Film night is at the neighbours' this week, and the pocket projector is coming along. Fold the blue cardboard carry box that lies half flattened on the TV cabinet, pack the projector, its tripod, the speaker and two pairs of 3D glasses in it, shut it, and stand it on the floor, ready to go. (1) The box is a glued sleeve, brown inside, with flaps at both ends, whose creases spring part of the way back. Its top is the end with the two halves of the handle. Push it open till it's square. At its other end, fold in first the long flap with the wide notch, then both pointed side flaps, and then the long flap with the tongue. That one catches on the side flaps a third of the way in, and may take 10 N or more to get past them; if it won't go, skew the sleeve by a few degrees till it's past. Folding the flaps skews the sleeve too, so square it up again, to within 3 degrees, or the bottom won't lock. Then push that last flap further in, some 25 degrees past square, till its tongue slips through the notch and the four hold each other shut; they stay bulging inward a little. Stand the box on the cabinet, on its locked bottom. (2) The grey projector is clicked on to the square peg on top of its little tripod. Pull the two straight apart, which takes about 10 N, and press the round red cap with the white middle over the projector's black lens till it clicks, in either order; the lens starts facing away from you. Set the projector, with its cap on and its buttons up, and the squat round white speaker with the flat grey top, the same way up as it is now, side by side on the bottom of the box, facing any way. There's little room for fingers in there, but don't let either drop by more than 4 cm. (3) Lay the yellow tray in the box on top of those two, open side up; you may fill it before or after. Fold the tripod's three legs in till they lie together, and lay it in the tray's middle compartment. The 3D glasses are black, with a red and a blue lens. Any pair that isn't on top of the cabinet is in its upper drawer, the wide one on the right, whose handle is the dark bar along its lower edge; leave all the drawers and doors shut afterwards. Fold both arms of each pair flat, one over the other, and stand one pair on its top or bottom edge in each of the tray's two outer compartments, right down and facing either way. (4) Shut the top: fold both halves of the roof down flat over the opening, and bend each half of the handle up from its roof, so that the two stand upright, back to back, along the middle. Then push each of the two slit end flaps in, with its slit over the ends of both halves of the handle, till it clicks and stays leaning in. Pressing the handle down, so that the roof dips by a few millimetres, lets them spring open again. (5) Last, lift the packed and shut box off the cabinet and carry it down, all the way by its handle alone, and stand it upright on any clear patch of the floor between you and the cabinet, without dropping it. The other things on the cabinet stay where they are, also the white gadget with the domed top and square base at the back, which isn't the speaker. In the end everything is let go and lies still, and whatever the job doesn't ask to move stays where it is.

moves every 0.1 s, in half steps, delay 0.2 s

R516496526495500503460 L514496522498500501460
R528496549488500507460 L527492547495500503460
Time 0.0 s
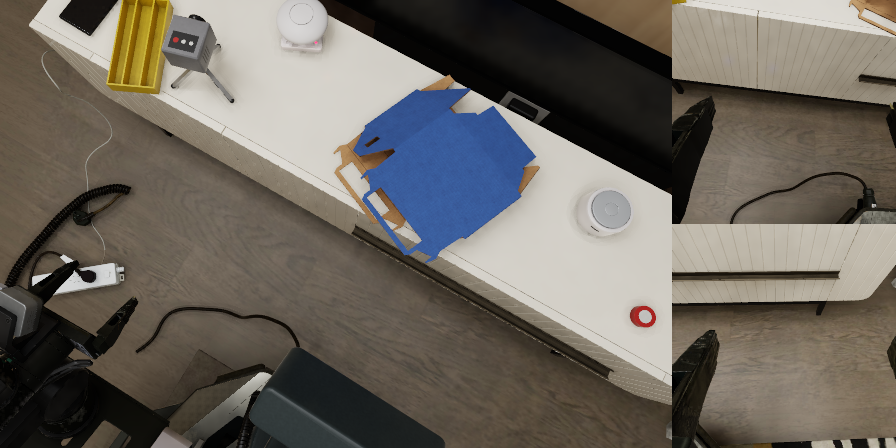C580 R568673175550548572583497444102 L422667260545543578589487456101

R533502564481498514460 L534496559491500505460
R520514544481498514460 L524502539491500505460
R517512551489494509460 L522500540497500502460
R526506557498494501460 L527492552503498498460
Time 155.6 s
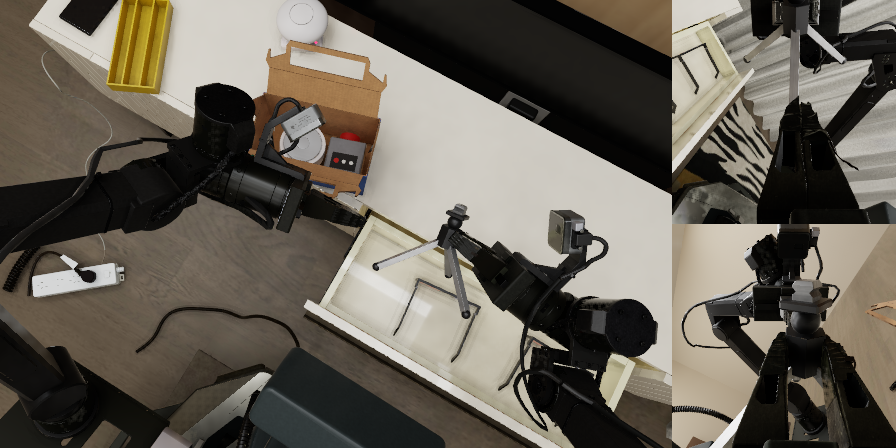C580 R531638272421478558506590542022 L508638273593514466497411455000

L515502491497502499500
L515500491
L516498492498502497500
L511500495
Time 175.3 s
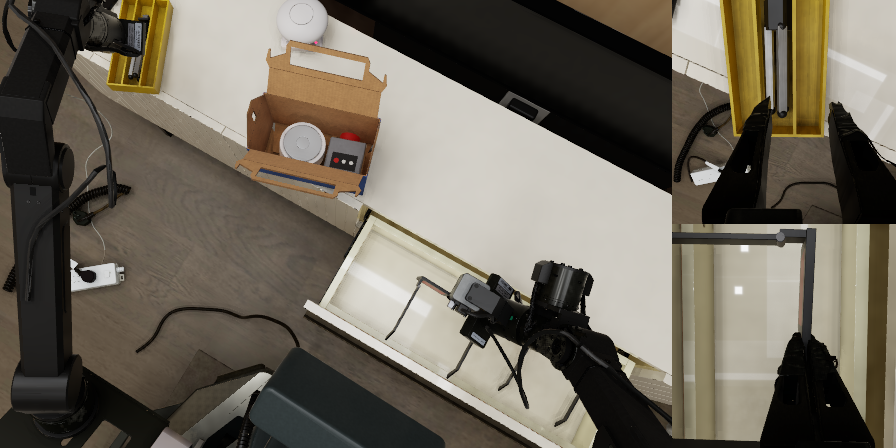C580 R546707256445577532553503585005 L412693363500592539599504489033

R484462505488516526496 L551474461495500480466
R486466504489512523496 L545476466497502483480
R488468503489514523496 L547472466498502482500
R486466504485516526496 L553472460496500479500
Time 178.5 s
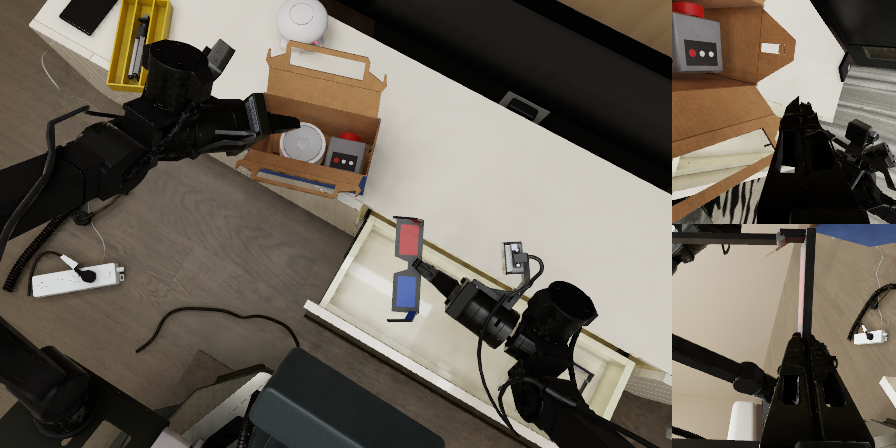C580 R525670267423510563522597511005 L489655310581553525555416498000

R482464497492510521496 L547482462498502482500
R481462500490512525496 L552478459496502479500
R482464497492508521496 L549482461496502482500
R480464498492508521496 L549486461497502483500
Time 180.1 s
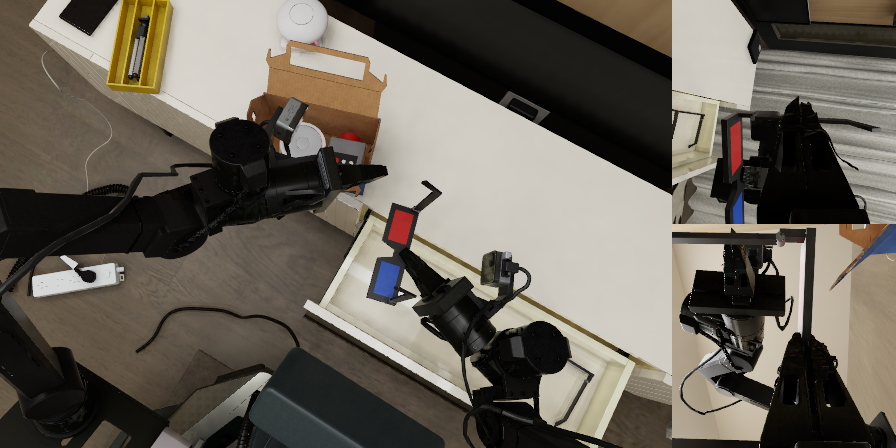C580 R519658270436496577488599495005 L516643291595521523521402503000

L507504493
L504504495
L501506497
L501504497
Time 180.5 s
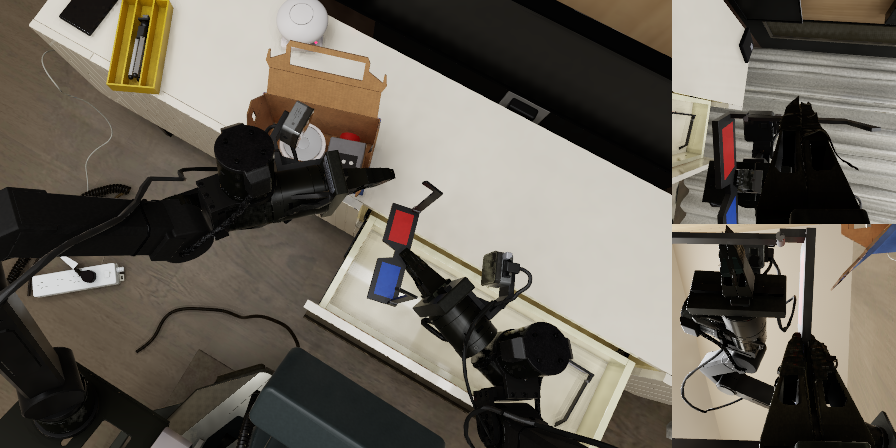C580 R519658269436496577488599495005 L518643290596519523519402504000

L499504498
L499504498
L500504500
hold
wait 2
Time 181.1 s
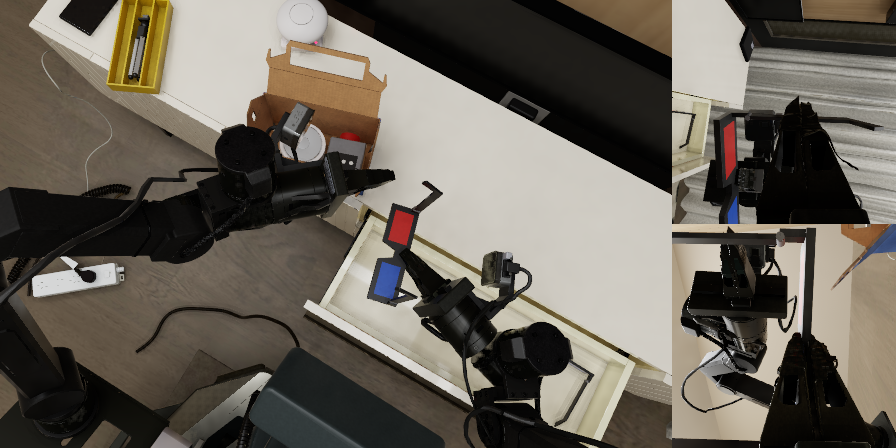C580 R519658269436496577488599495005 L518643289596519523519402504000

hold
L521506499502500499500
L541512498504500500500
L556516492
L558512488503502498500
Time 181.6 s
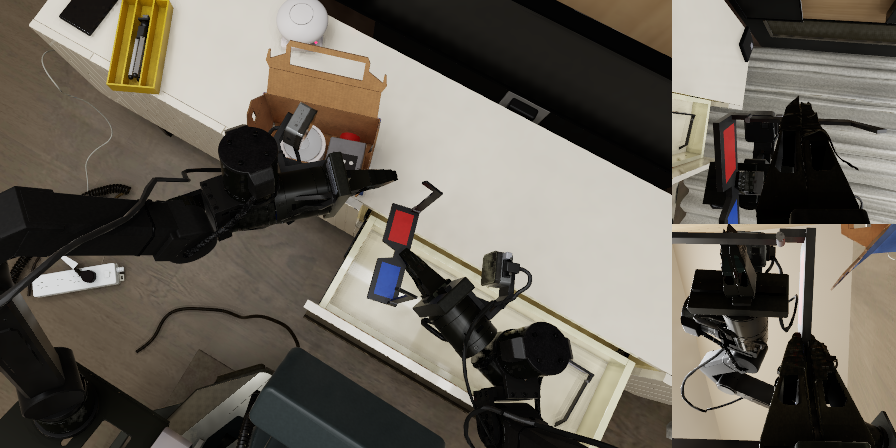C580 R519658269436496577488599495005 L520644289596519523518402503000

L548502475
L535498465
L512492450
L495488447
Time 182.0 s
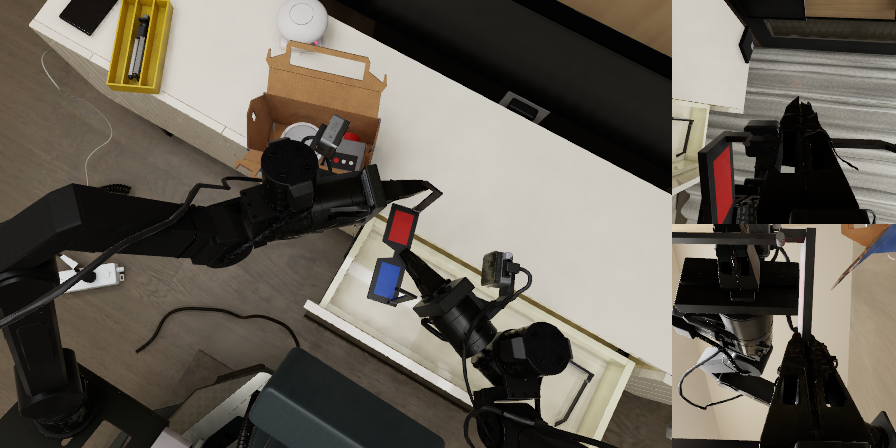C580 R519658269436496577488599495005 L529647286596518523518402502000

L485502434
L482512433
L481530442
L481540446
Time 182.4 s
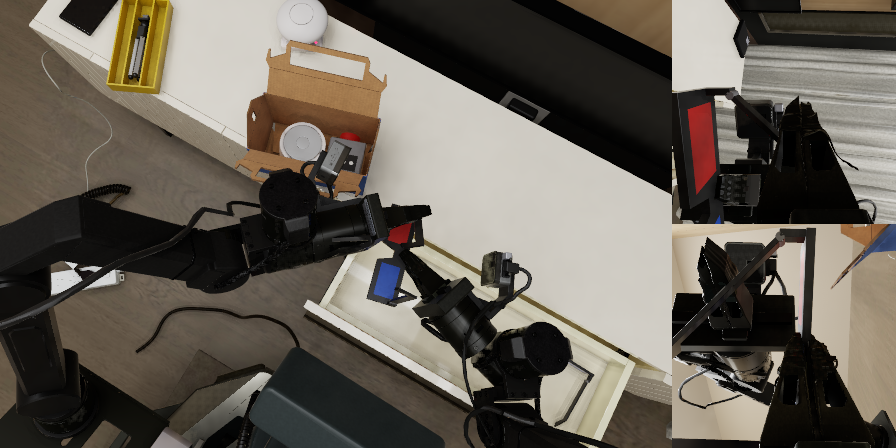C580 R519658269436496576488599495005 L528646278596516524517401501000

L483542457
L486544466
L492530479
L496516490
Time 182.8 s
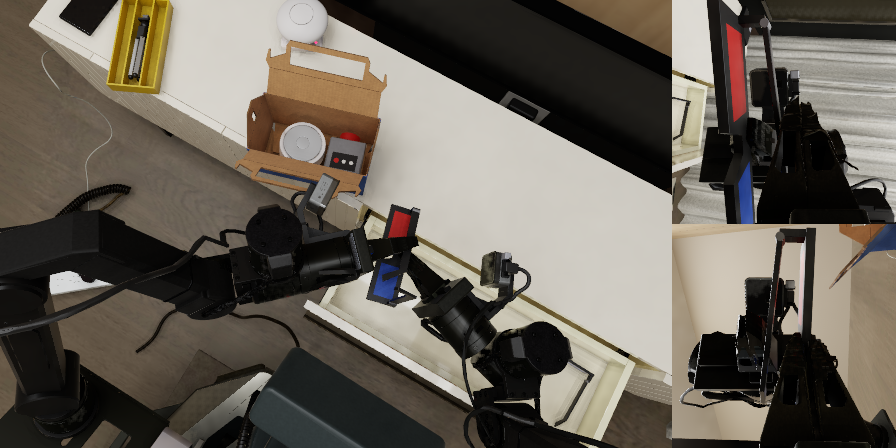C580 R519658269436496576488599494005 L525650270596516523516401501000

R502496499 L482490490
R502494499 L466468486
R502494499 L454454472
L453446461
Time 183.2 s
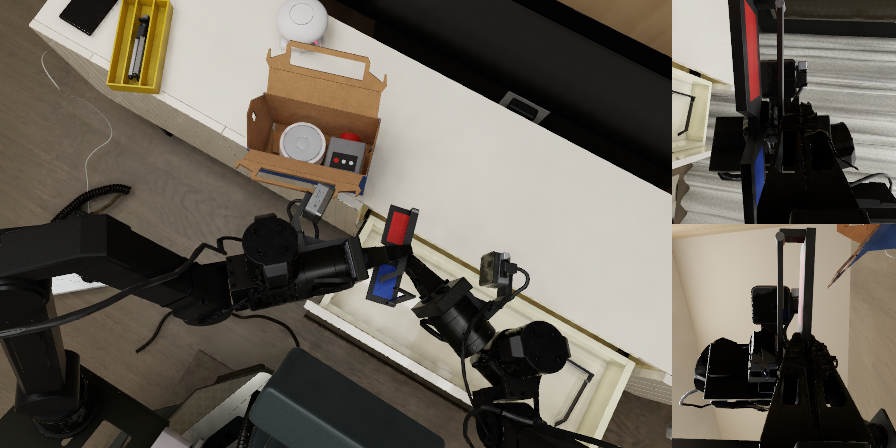C580 R519659269436497576488599494005 L523652267596517522517402502000

L460460442
L468476428
L482488448
L496494448
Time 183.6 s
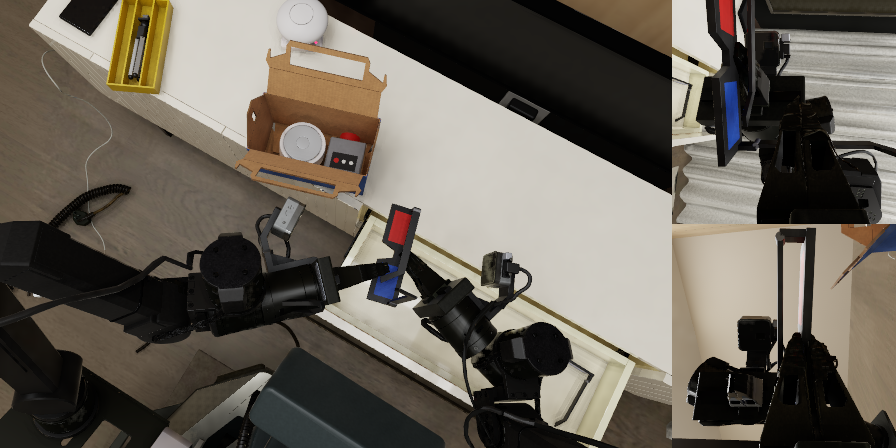C580 R519658269436496576488599495005 L515644261596517524518402502000

L505494447
L531498455
L552510477
L547506523
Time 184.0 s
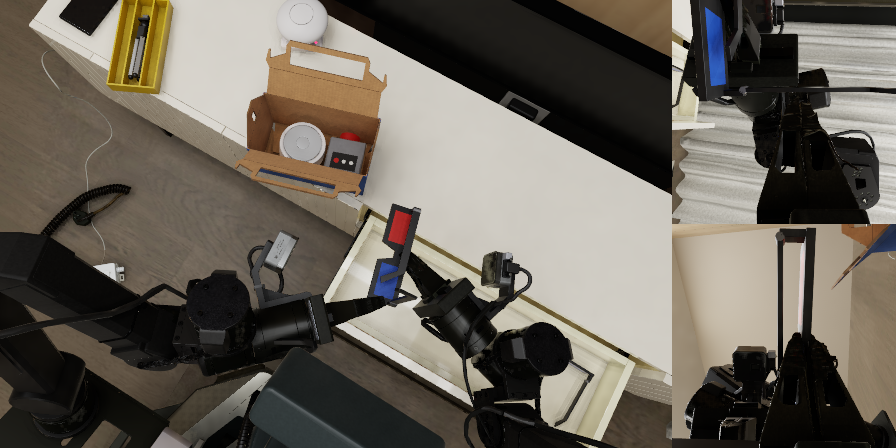C580 R519658269436496576488599495005 L515642250596517523517401502000

L531502551
L518508571
L513516572
L508532570503492501500
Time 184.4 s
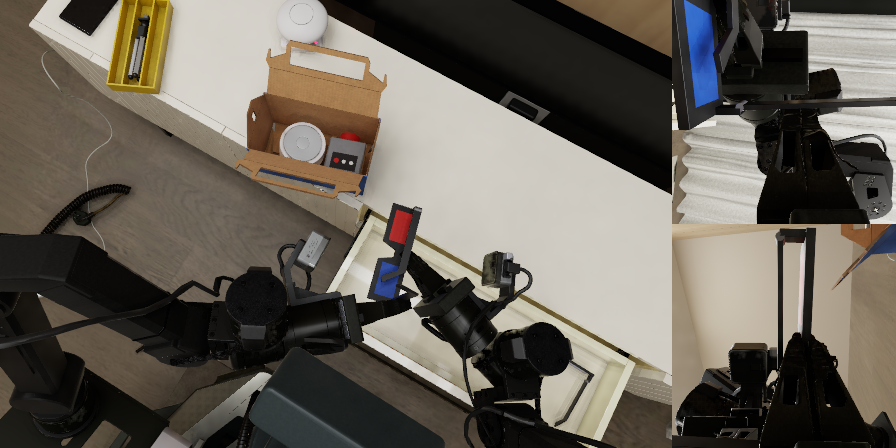C580 R520658269436496577488599495005 L522645252597518519518402501000

L506544560501494502500
L502552541
L498552532
L498536515
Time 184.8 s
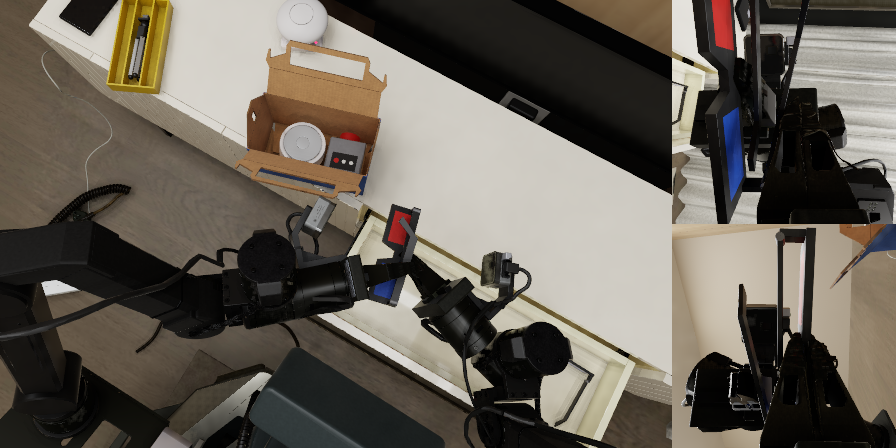C580 R519658269436496577487599494005 L524649263596516521516401501000

L497526507501498506500
R501494502 L479504492500500507500
R501494502 L462486484500500507500
R502494503 L445482480500502507500
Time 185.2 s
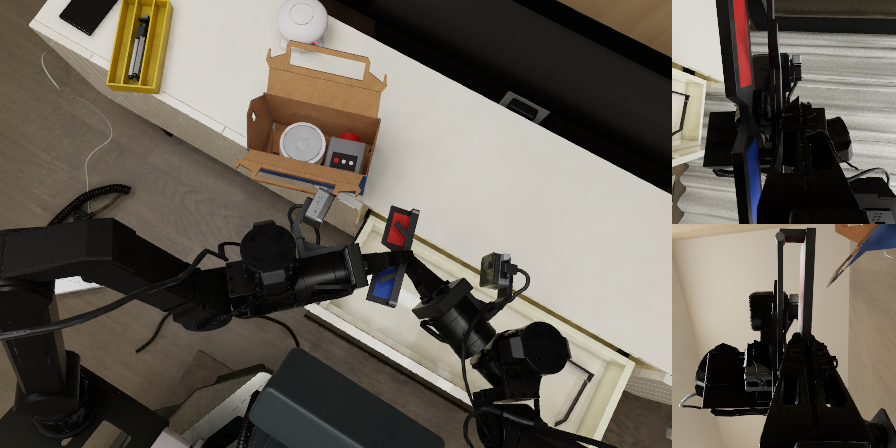C580 R519659269436497577488599493005 L524652266596514522514401501000

L441478480
R500506500 L460486489
R499508498 L465498493
R499508498 L463508497
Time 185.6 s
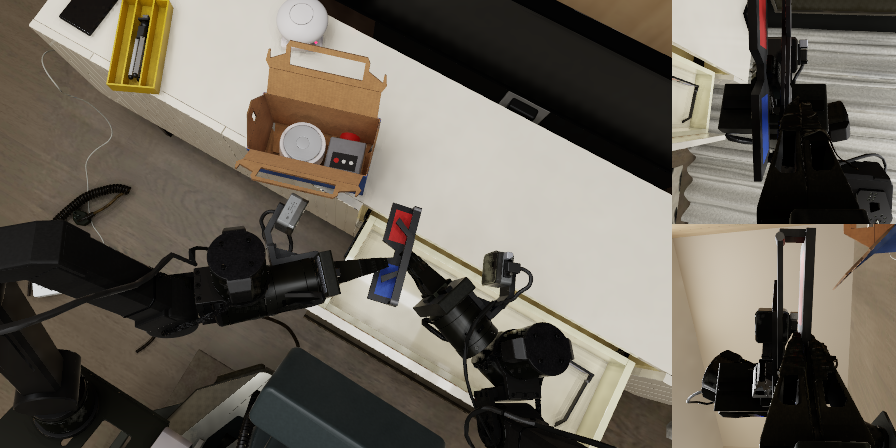C580 R519657269436495577488599496005 L516649263596518522518402502000

R499506498 L461510498
R500504500 L470502504
R500504500 L480508503502498499524
L487514501500498500524
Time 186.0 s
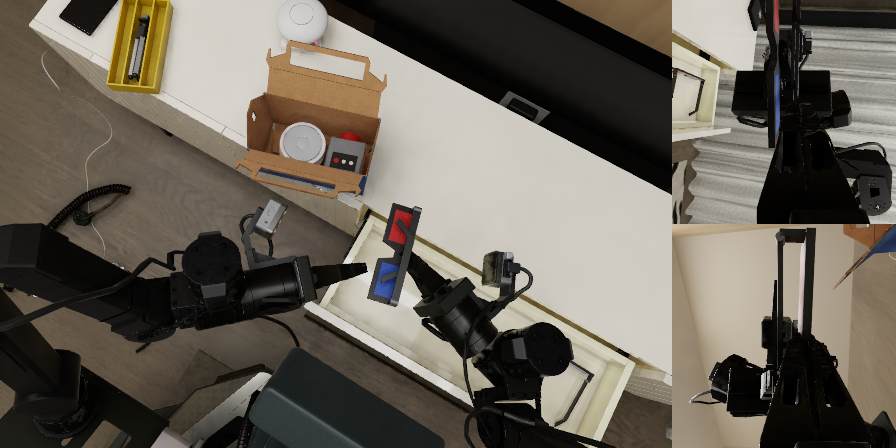C580 R519657269436495576488599496005 L509650262596518522518402501000

L490518499501500502517
L493520500
L494520501
L494518501
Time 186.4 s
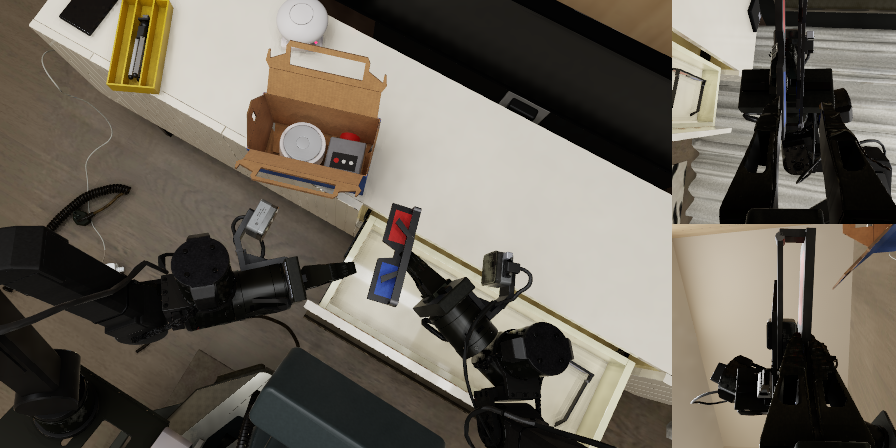C580 R519657269436495576488599495005 L506651262596517522517401501023

L494516501
L496510500
L497506502
hold
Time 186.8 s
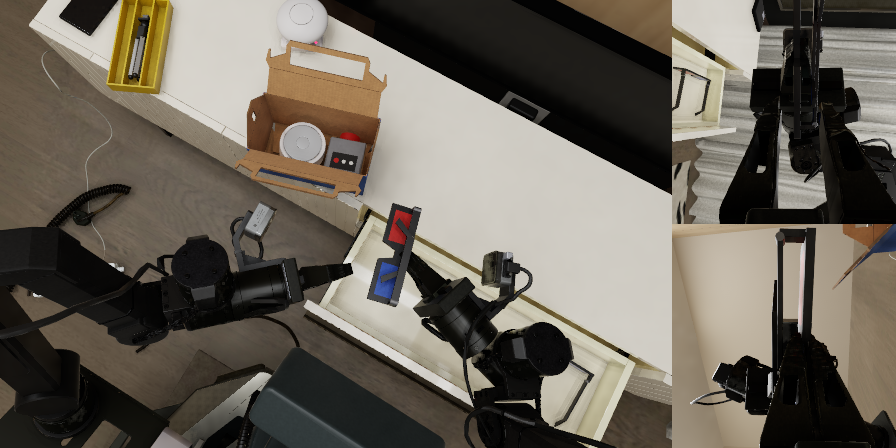C580 R519657269436495576488599495005 L505654262596517522518402501023

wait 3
L511502503499496498500
L525502503497494495500
L532504502496496498500
L530502503
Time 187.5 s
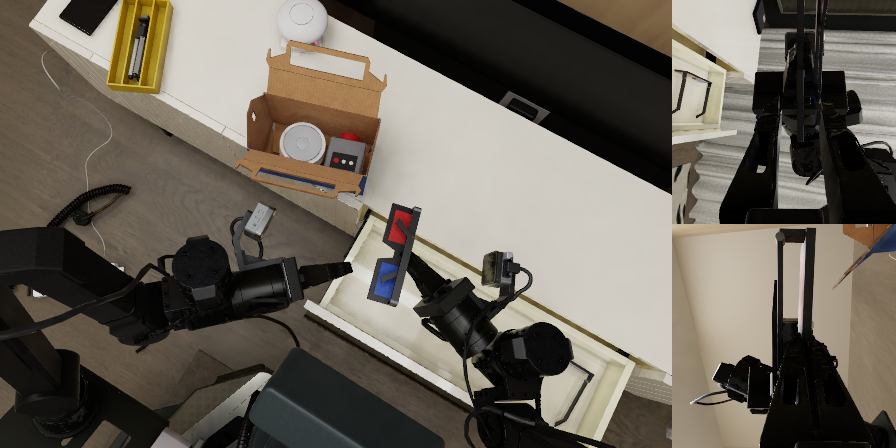C580 R519657269436495576488599495005 L506655263596517524517401502023

L524498504
L514498503
L513500502
L515498502
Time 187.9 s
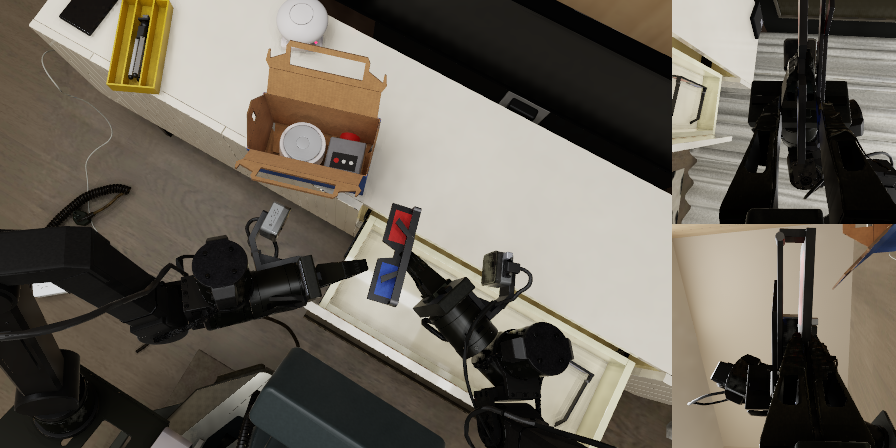C580 R519657269436495576488599495005 L511656263595516525516401503023

L518500503
L518500503
L514500503
L508498502499500498477
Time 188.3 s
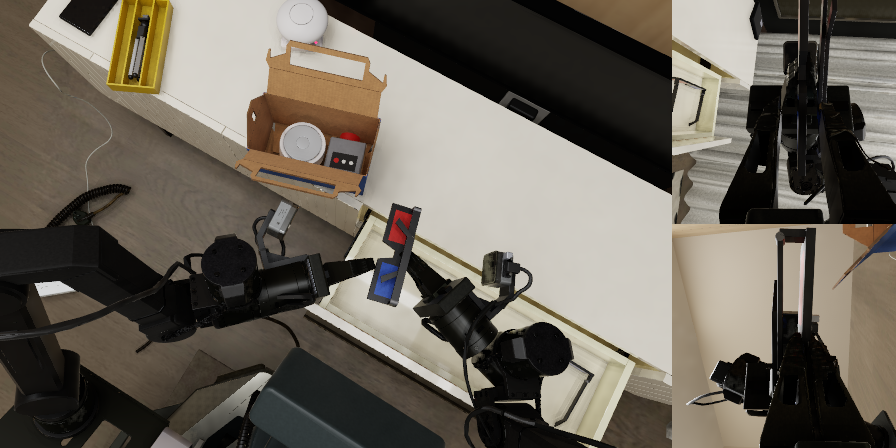C580 R519657269436495576488599495005 L513656264595517525516401503023

L503498501499500498477
L502498499500500500489
hold
hold
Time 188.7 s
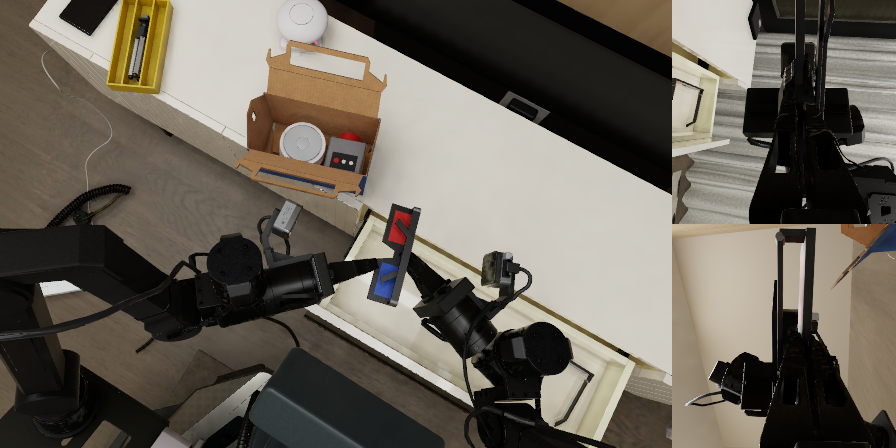C580 R519658269436496576488599495005 L514656264596516525516401503005

hold
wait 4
R498500501500500500514
R498500501500500500506
hold
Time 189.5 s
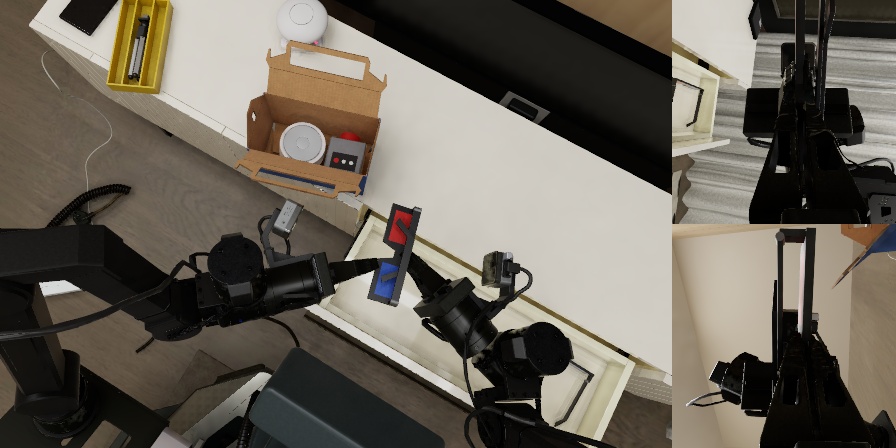C580 R520658269436496577488599495006 L514656264596516525516401503005

hold
hold
hold
hold
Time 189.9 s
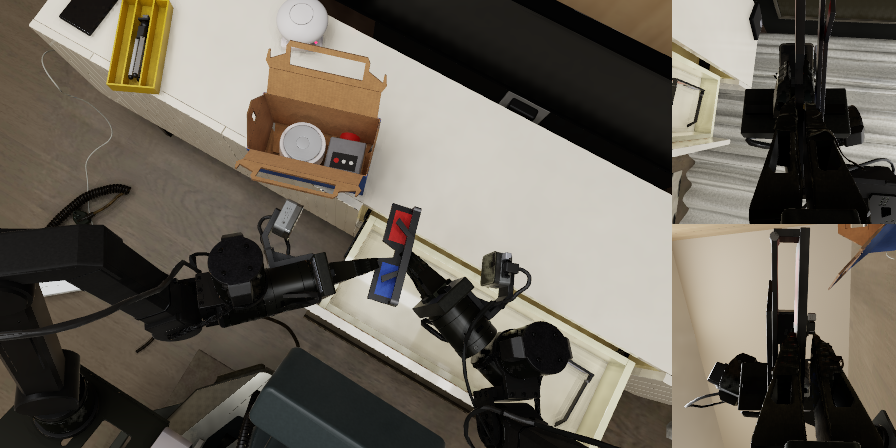C580 R519658269436497577488599494011 L514656264595517525516401503005

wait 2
R515500482
R529500463
R544504454500502496500
R555508459498506489500
R557514467500506477500
R557518474501504464500
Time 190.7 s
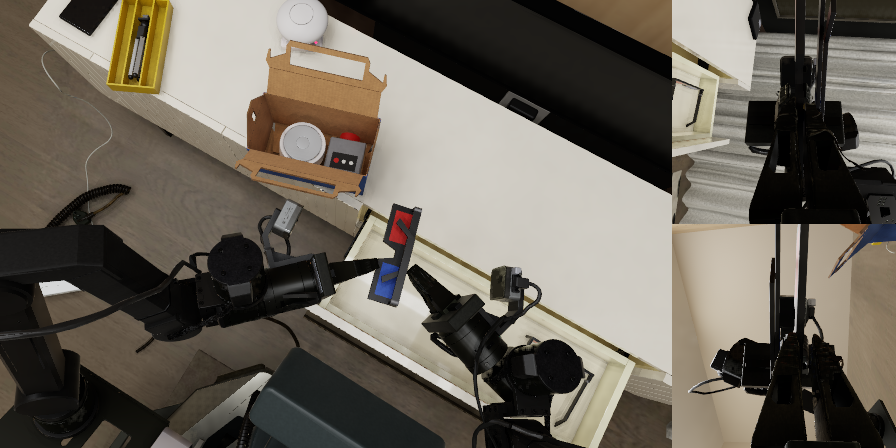C580 R522658264435496576488599495011 L514656264596516525516401503005

R551516483501504467500 L479498523499498503496
R545510489500506474500 L459496544499496506496
R540508492501506476500 L444490562498494508496
R529508494499504484500 L460486546499494503496
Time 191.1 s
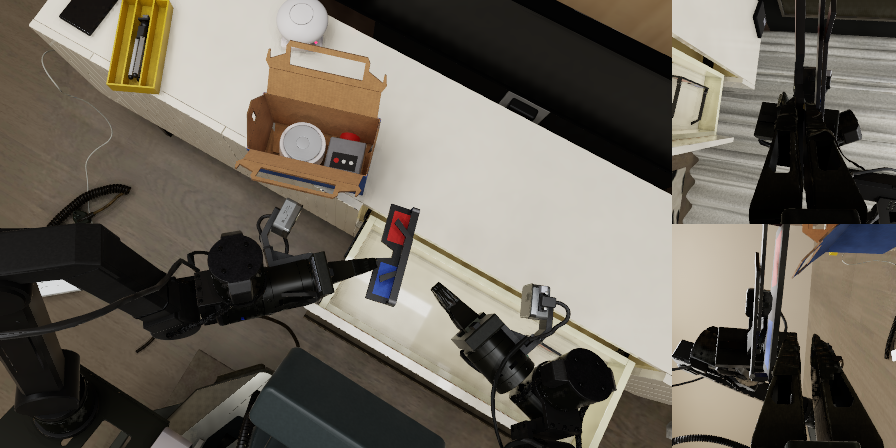C580 R531662258436509576510599497011 L513657265595519524519402503005

R527508495499504484500 L460490546499494506496
R531512493500504477500 L454492547497496507496
R535514492500504474500 L442490562498492508496
R527506495499504484500 L461482547501492502496
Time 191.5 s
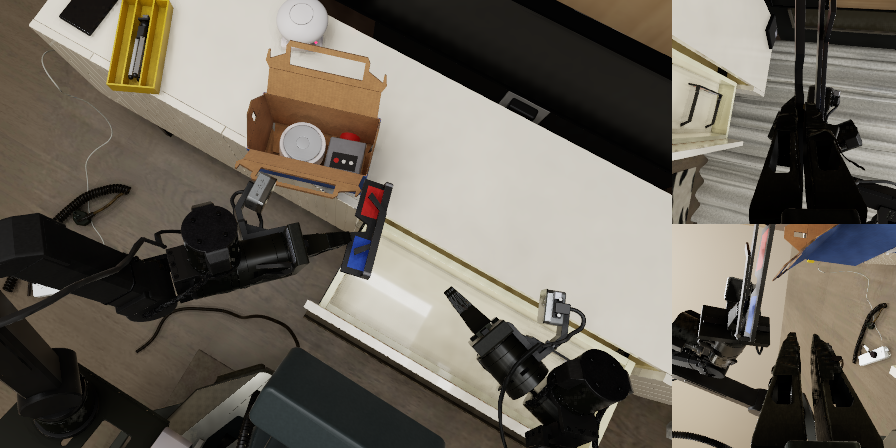C580 R536664257439516577524597499011 L504657274594525525524403505005

R529508494499504484500 L460490546500494504496
R532514492501504478500 L455494549498496508496
R537516491500504474500 L443494563499492510496
R526510493499504484500 L461484547502494503496
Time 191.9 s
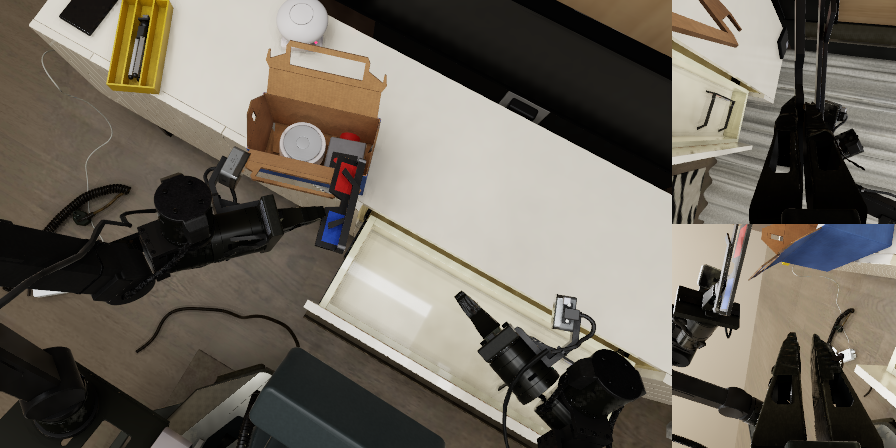C580 R540666256442523578537593500011 L496657282592530527529405507005

R528508492499504484500 L460492546501494506496
R533514489501502478500 L454498547501496509496
R539518488500502474500 L443496561502494511496
R531512493499502484500 L460492546503494505496
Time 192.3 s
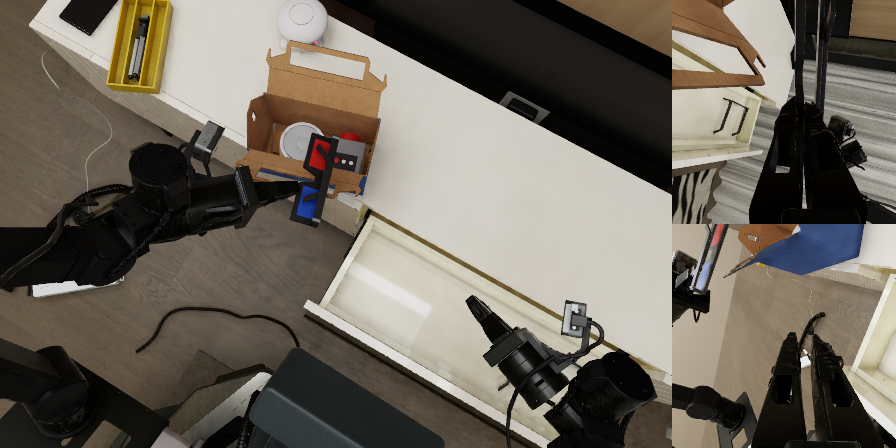C580 R544668255445529579548588501011 L489657289590534528533406509005

R530512491499502484500 L460494546504494507496
R535516488501500478500 L454500547502498508496
R540520485499500475500 L443500561503496512496
R531514490499502484500 L460498546502496508496
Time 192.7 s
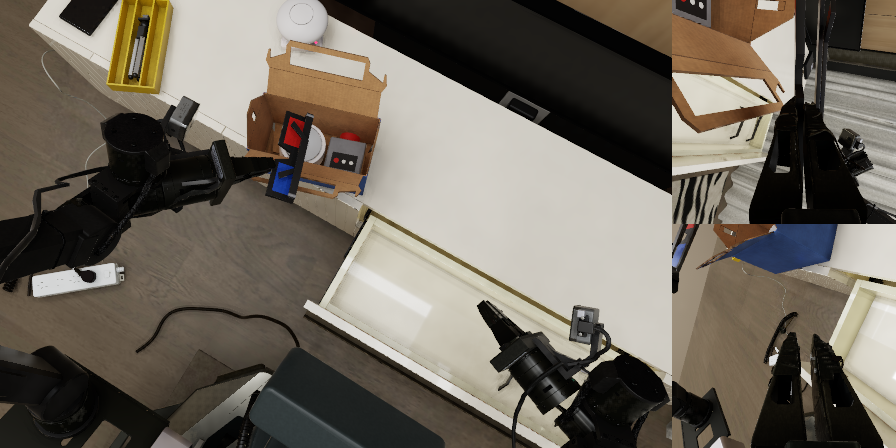C580 R549670253449535579560580503011 L480658298587540530539408509005

R531514490499500484500 L461504543501496509496
R537518487501496478500 L454508547502498511496
R544522484500496477500 L442510559503494512496
R533516489498500485500 L459506544501496509496
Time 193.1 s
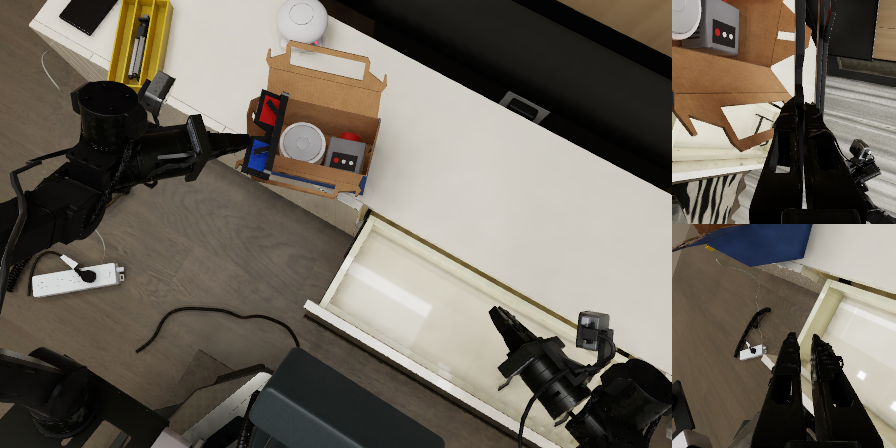C580 R554674251453542578572569506011 L470658307583545531545411508005

R534518486496498486500 L460508541501498509496
R537522484497494480500 L454508547502498511496
R547528481498494478500 L442512559504496514496
R534524486496498486500 L461508540504498510496
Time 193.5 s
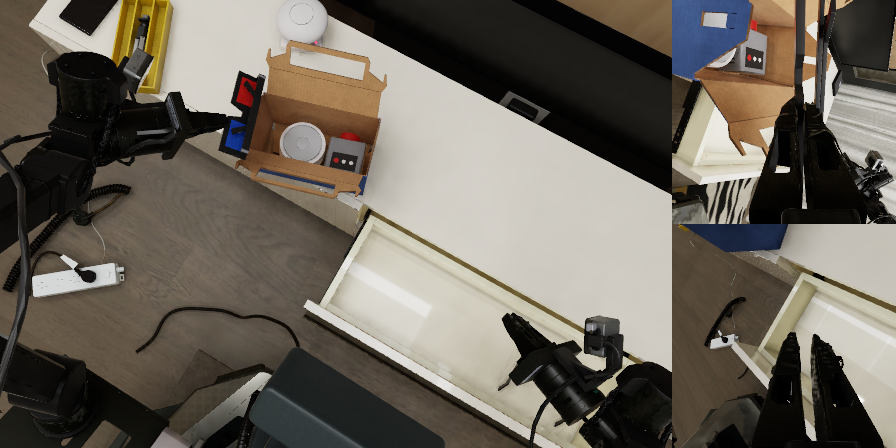C580 R560676249456547576580559511011 L462661315580551532551415508005

R534526484495496489516 L461508540501498509496
R539526483497490483516 L455512544502498511496
R548532480496490482510 L442516559504496514496
R536526485495496489500 L460512538501498509496
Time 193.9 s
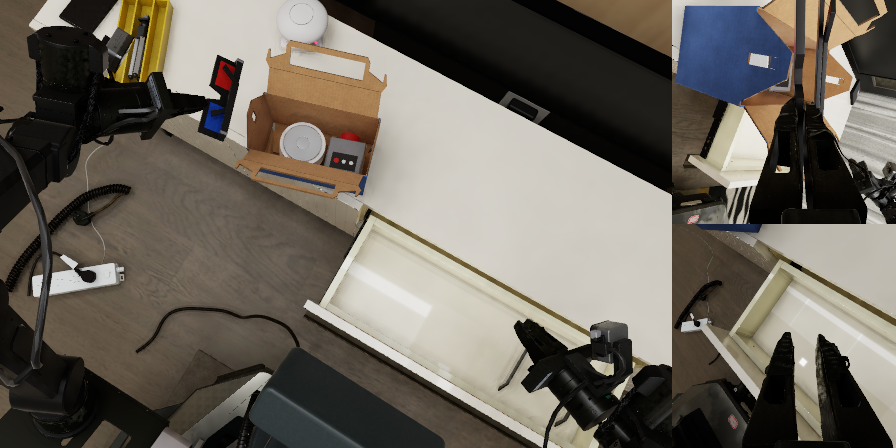C580 R566679246457552574586548517020 L454663323575557534558419507005

R536526482495496489500 L460512538502498508496
R539528479497490483500 L455514544505500511496
R547532478496488482500 L445518555504500514496
R536526482494494490500 L460514538501498509496
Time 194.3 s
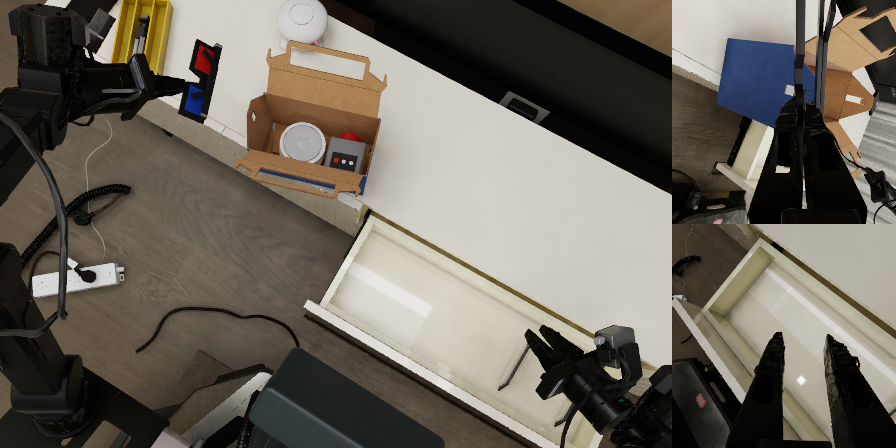C580 R571682244458556571589539522026 L446666330571561535563423506005

R536526482494496490500 L460514538504498510496
R540528480495490484500 L455516542506500513496
R546532476496488482500 L445518552507500515496
R536526482495496489500 L459518537502498508496
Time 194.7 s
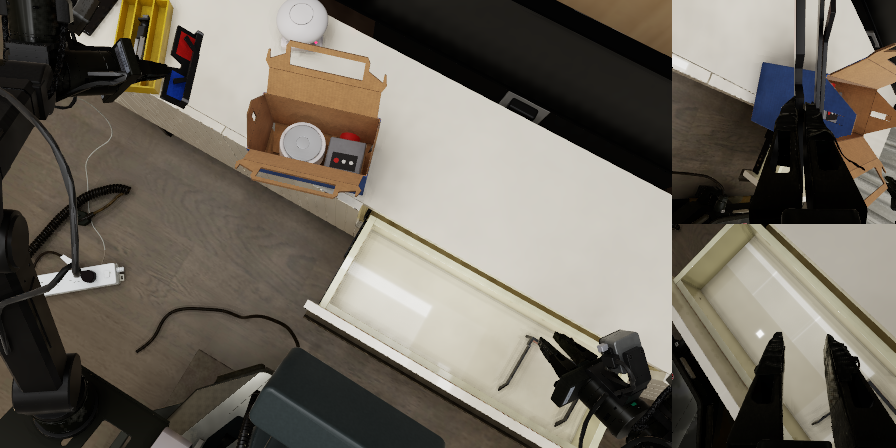C580 R577686241458561567591529530026 L438670337566566536569428504005

R535528481494496490500 L459516537504498510496
R539530479496490486500 L453520543506500513496
R546534476496488482500 L444522553507500515496
R535528481494494490500 L458520535504500510496
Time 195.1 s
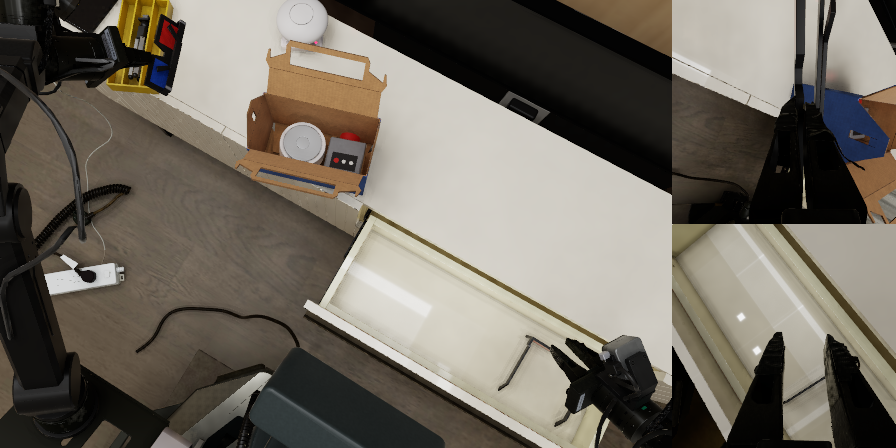C580 R583690238460566564591519538026 L430674345561570537574433502005

R534528479494494490500 L460520534504500510496
R539530479496488486500 L455520542507500512496
R545538474497488483500 L445522552509500515496
R534530479496494490500 L460522534505500511496
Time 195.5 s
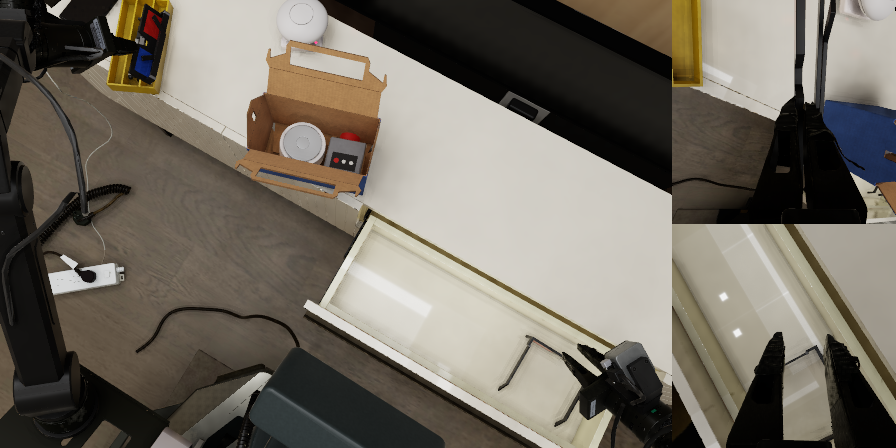C580 R590694235462571559588508548026 L420679353555574540580441499005

R531534478495494491500 L462522533505500511496
R536538478495488489500 L456522539508502514496
R544546476496484486500 L446524550511502514496
R531538478495492491500 L457522533506498510496
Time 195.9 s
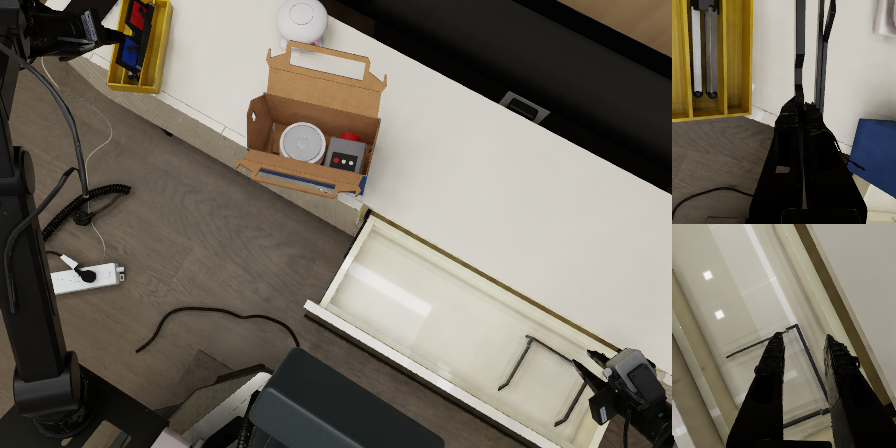C580 R596699232463574556583499556026 L412684361548577542585448496005

R528542480494492494500 L459526532505500511496
R530546479496486493500 L456526539508502514496
R537554477495484491500 L448528549512502516496
R527544479493492497500 L461526531506500510496
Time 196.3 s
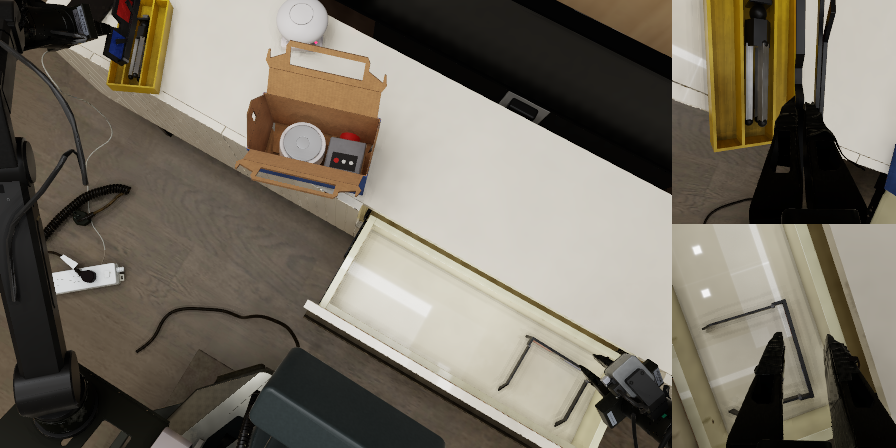C580 R601705230464578552576492565026 L404689368542579545590456493005

R525550480493488497500 L479534515
R526556482495482496500 L489536509501502502496
R528560480495484496500 L494536509
R517546482494494501500 L496528505
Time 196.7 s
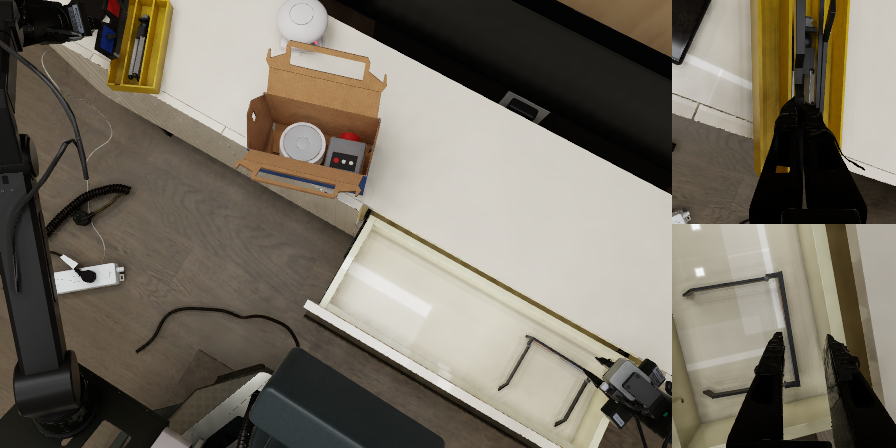C580 R606712228462580546567489574026 L397696373538579548592462491005

R513538483494496501500 L501512502
R515532486496492498500 L504498502
R517530485496492498500 L505492504
R514530484496496500500 L505492504
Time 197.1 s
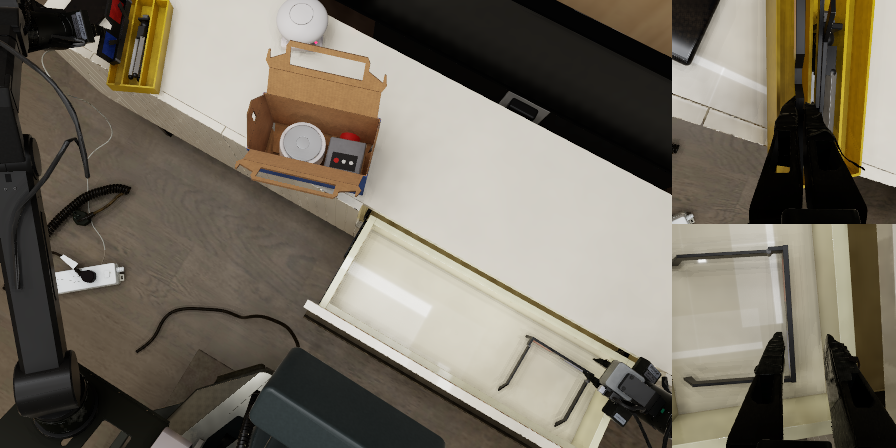C580 R609720227460582542560488579026 L396701373537580547592462491005

R512526485496498500500 L504494502
R510524487496498500500 L504494502
R509520488497496499500 L504496502
R509520488497496499500
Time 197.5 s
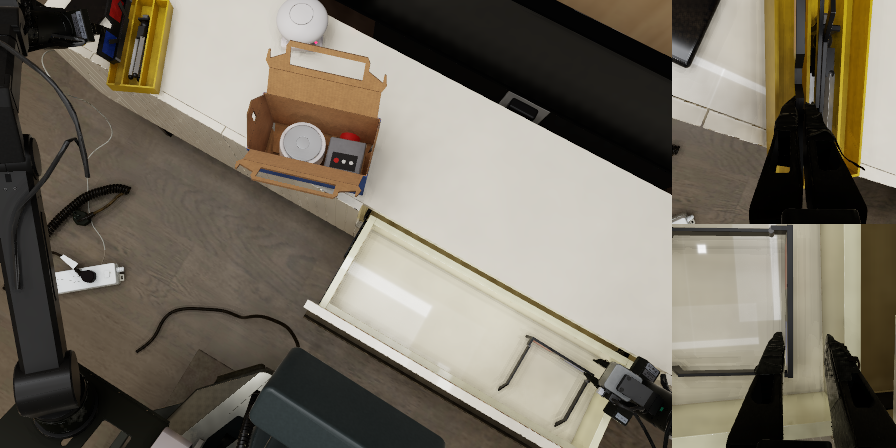C580 R611724226459582540556488582026 L396701373537580547592462491005

R509520488
R507514489
R505510490
R504506491
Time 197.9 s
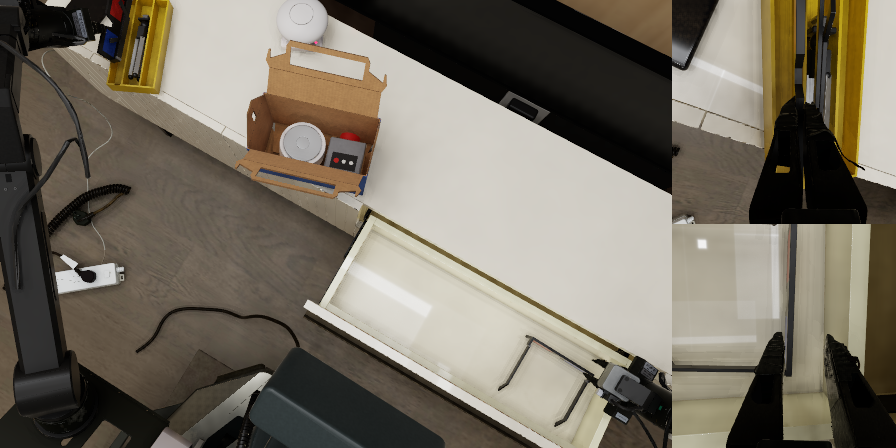C580 R612726226459583538553487584026 L396700374538580548592462490005

R504504491
R504504491
R504504491
R502504492
R501502494
hold
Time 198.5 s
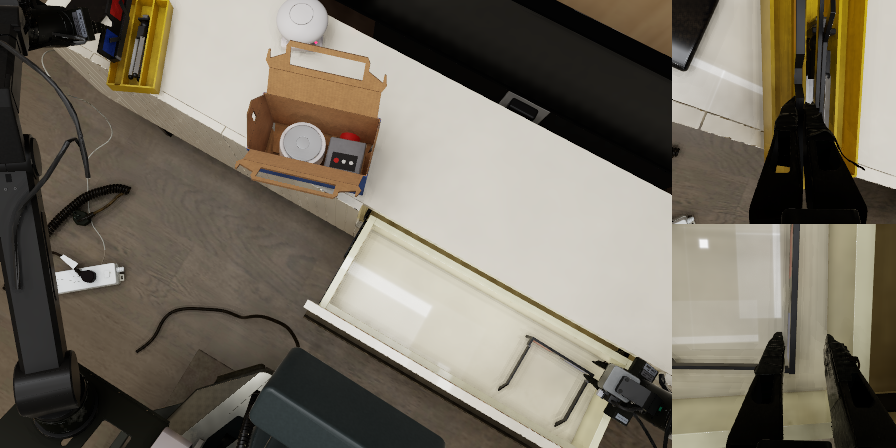C580 R612727225459583538553488584026 L396700374538579548592462490005

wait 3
R486518508496498500500 L499510498498500501496
R474536516492498502500 L499520498
R464548522493498504500 L501528497
R464550525 L500534496
